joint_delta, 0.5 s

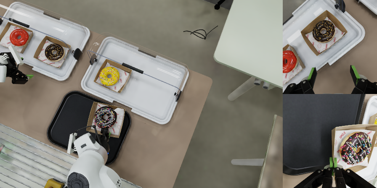R joints 36 -40 -15 -175 -45 159 -37, 339 -248 76, 46 9 -89, 87 17 46, 5. L joints -20 -15 -1 -156 0 172 17, 471 215 88, 44 -19 -88, -57 -81 -11, 88. Camera 348 -407 1064, 21 9 -97, 39 -92 0

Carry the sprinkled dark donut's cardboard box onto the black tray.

R585493539501480457629499
